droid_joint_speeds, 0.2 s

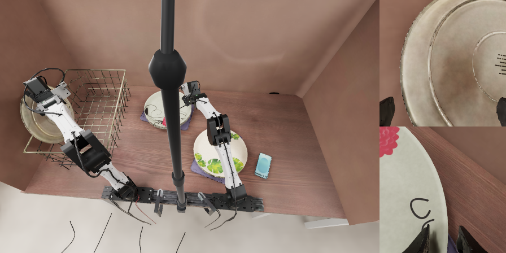R joints 24 152 133 -25 -1 -18, 623 24 68, 65 30 -70, 58 -79 20, 21. L joints 48 97 95 -28 -10 86, 309 659 329, 42 76 -50, -26 -43 -87, 88. Camera -180 -30 964, 54 2 -84, 8 -100 2

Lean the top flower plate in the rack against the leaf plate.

[0.00, 0.01, -0.04, 0.06, 0.00, 0.00, 0.79, -0.13, -0.54, -0.47, -0.08, 0.56, 0.30, 0.08]
